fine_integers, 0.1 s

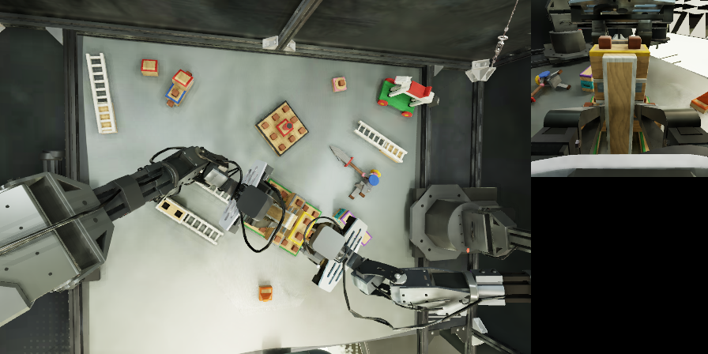R -6 -58 84, 24 36 -90, -84 54 -1, 31. L 43 14 83, -50 -82 -27, -85 52 0, 31. Camera 144 198 711, -3 -24 -97, 1 -97 24
-553,-5785,8429,-13185,23948,2894,3099,4263,1402,8322,9316,-16624,7079,3135

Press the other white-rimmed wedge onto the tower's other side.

-79,-5761,8373,-13017,24008,2862,0,4371,1402,8343,9250,-16724,6922,0
